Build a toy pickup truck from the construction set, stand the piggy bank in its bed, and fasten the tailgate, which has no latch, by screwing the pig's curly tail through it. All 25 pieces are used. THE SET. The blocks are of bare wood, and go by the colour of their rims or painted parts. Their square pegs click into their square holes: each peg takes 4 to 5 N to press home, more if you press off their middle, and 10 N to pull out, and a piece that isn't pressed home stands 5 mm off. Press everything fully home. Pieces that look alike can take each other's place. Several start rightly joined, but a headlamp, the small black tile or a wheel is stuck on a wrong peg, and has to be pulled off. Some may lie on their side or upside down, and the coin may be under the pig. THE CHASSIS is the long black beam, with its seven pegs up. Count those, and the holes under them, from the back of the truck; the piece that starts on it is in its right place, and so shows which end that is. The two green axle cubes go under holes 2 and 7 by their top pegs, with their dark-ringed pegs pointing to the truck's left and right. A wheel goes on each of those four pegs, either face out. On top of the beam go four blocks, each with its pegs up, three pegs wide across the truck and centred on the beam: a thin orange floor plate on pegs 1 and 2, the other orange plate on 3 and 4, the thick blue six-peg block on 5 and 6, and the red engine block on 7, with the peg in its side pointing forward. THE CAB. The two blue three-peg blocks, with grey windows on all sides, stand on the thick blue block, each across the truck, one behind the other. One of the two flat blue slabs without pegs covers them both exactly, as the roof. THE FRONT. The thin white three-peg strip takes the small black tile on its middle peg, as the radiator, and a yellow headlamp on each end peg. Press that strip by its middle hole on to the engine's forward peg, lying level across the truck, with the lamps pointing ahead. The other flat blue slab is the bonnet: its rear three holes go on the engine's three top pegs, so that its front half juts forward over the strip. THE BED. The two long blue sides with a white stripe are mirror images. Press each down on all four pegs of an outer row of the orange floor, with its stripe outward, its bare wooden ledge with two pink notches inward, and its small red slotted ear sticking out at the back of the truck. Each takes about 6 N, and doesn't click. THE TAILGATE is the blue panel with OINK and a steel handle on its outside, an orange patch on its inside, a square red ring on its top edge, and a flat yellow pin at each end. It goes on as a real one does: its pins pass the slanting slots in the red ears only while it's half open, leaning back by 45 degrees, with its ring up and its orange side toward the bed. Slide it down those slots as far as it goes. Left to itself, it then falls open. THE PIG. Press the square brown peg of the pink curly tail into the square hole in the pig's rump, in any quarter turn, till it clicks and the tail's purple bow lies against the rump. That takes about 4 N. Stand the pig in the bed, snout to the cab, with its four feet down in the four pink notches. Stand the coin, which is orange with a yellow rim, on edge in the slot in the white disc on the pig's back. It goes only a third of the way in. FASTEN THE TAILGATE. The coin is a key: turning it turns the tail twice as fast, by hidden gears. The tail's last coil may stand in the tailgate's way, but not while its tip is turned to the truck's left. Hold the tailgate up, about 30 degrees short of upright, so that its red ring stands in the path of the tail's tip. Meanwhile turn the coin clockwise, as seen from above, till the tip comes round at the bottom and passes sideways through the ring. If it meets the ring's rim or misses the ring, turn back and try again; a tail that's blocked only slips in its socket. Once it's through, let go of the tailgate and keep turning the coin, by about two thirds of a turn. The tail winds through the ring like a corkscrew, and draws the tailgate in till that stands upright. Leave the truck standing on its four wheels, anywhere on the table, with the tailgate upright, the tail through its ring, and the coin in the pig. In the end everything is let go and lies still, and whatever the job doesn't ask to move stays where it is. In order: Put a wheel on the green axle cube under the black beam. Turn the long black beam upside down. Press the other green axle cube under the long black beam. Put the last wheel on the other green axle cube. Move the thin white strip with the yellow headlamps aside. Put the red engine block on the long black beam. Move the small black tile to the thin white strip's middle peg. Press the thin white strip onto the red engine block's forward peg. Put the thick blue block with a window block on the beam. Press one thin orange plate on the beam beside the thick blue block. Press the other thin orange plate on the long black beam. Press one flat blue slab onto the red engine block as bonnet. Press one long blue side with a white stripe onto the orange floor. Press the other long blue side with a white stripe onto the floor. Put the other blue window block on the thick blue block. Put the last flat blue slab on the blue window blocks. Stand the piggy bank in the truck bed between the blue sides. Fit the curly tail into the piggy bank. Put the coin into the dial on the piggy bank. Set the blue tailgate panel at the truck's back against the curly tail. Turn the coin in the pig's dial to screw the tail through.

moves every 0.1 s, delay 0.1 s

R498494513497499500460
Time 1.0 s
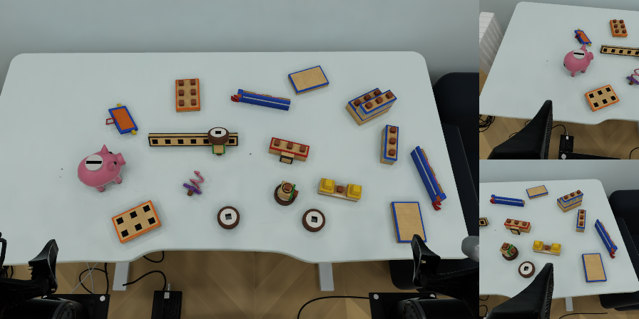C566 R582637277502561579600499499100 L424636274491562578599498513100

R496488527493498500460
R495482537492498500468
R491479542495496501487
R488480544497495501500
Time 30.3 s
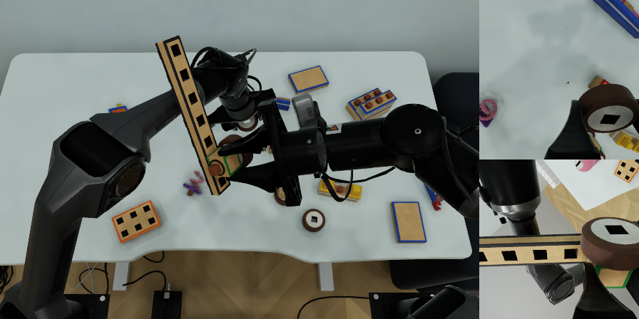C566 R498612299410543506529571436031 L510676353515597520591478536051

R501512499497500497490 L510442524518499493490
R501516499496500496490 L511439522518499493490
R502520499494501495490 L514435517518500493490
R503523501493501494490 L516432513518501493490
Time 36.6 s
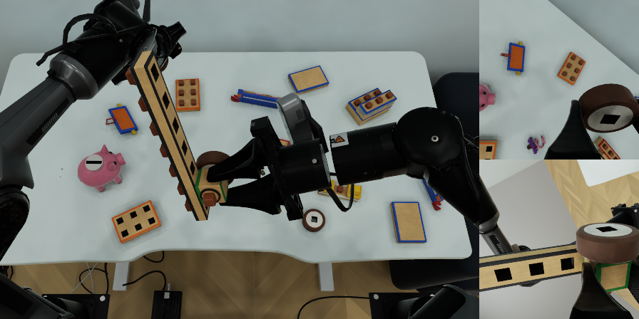C566 R496602287407536492535582456034 L466636361490584552578474556051

R500495498 L492509500498498501490
R500495498 L492509500
R501495498 L494506501
R501495498 L495505502
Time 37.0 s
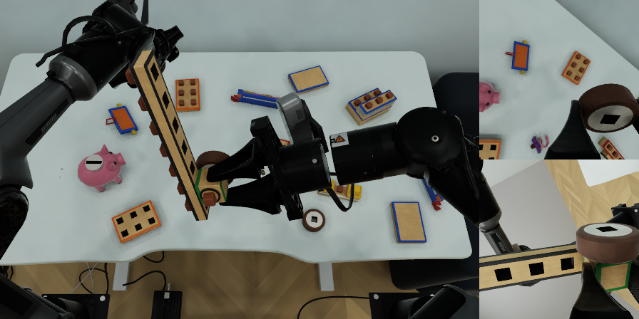C566 R496602287407536492535582456034 L465638360489585551578476557051

R500495498 L496503503
R500495498 L496503503
R501495498 L496503503
R500495498 L496503503
R500495498 L496503503
R500495498 L496503503
R500495498 L498502502
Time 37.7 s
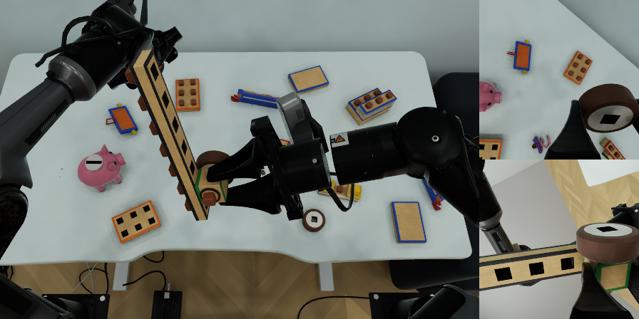C566 R496602287407535492535583456033 L464638360488585551578477558051

R501495498 L500502502
R501496498 L501502502
R500498498 L501501502
R500498498 L501501502
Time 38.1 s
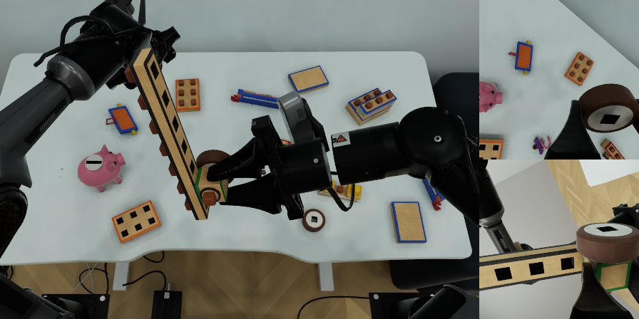C566 R496601287407535493535583456033 L463639360488586550578477558051

R500499498 L501501501
R500499498 L501501501
R500499498 L501501502
R500499498 L501501502
R500499498 L501501502
L501501502
L502501502
L502501502
L501501502
L501501502
L501501502
L501501502
R514499506500503500490 L499486503502499496490
R527497512499506499490 L496472505505497494490
R534496515499508499490 L494462505506496492490
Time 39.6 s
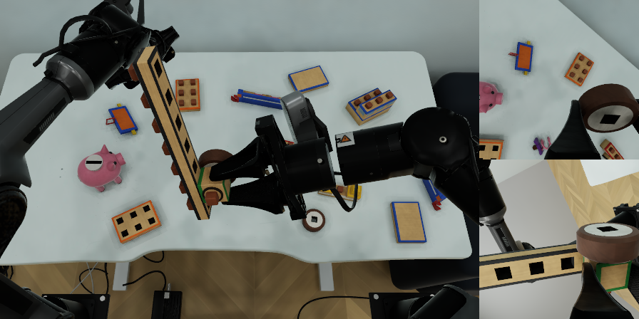C566 R500600288406534495533583456033 L462637361489585551576474559051

R536500517499511498490 L498454500508497493490
R536504519499513496490 L502453494508499494490
R534507519499513496490 L504457491507500495490
R526515523495512495490 L509458486507502496490
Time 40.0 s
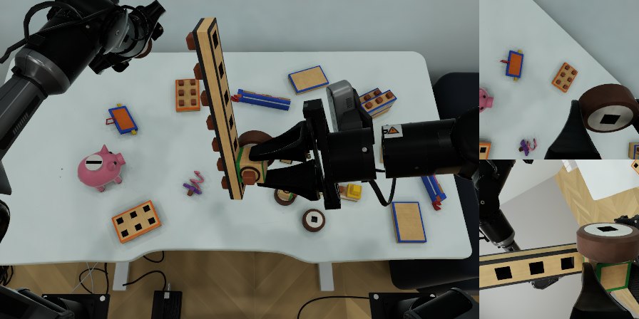C566 R511598294407535507528583452033 L461623362493580559573463558051

R519523525492511494490 L512458482508503497490
R514526526490510494490 L512460481508503498490
R502533525488508494490 L512460479508503498490
R493538524486506494490 L510460477509504499490
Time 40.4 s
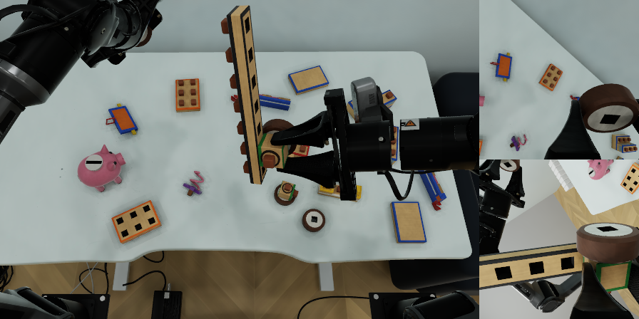C566 R515603300409539513526579444033 L464612358497575566573457553051

R488538522487505494490 L510462477508504499490
R482539518488504494490 L510464474509505499490
R477539513488502494490 L510467471508505500490
R477537510489502494490 L509470472508505500490
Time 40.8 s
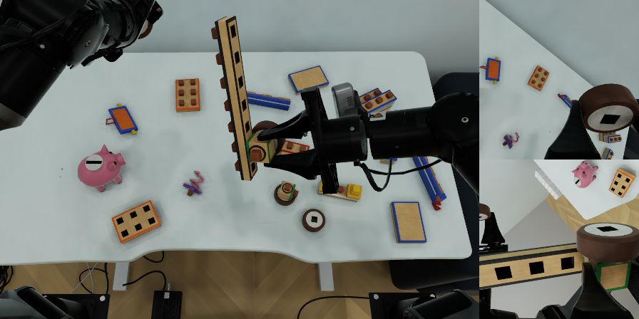C566 R509615306412546509529568432033 L469598349503567574575450542051

R474534504491501494490 L508474469507506500490
R471530499492501494490 L508477465507507501490
R471526496493501495490 L508480466506507501490
R481517499496501496490 L508483463506509501490
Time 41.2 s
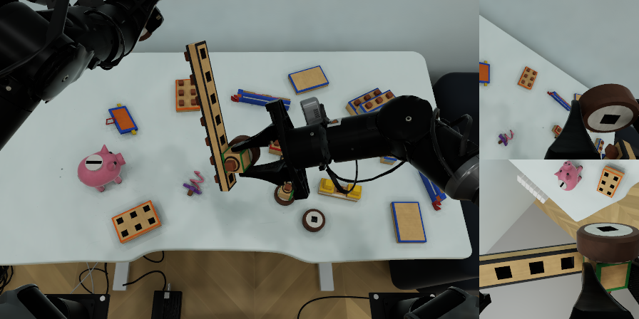C566 R501624305414551504532560427033 L472590340509561579578446533051

R491509503499501497490 L508487460505510501490
R497504505 L507491462505510501490
R499503505 L508499462503512502490
R500504504 L510508461502513503490
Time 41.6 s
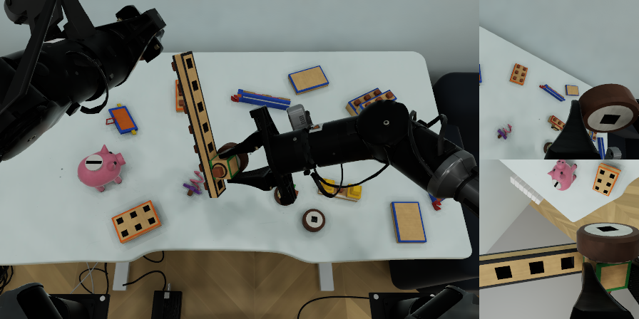C566 R498626304415553503533557425033 L475586326519555581581444518051

R500504504 L510511464501513503490
R500504504 L512518467500513504490
R500504504 L513523470498513504490
R500504504 L514525473498513504490
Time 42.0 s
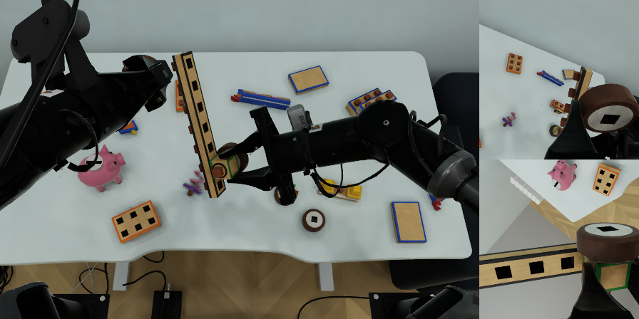C566 R498626304415553503533557425033 L479591314529557577585448506051

R500503504 L516527475497512504490
R500501502 L518530475495513503490
R499500501 L518530476494512503490
L519532477493512503490
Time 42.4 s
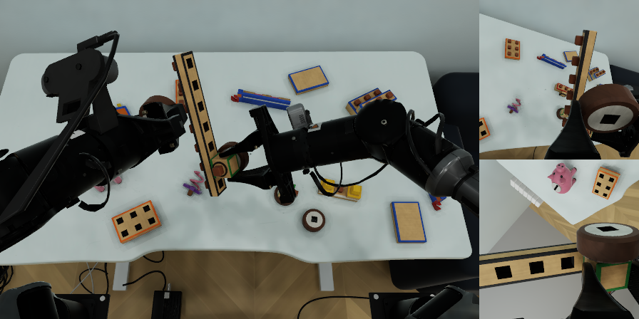C566 R498627305416554503534557425033 L483601307535562570588453498051

L520532478493511502490
L519530480493510502490
L515521485495507501490
L515518488496506500490
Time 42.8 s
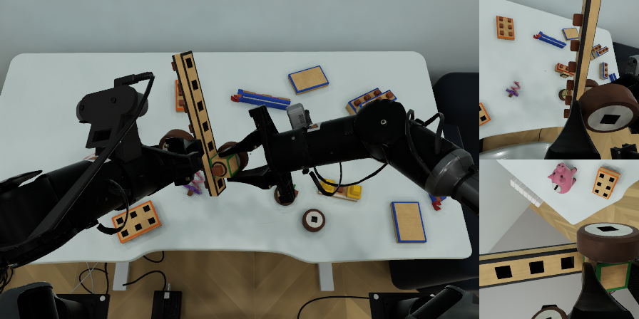C566 R498627305416554504534557425033 L487611301539568562589455493051

L515517490496505500490
L515517491495505500490
L514515491495504500490
L512513492496504500490
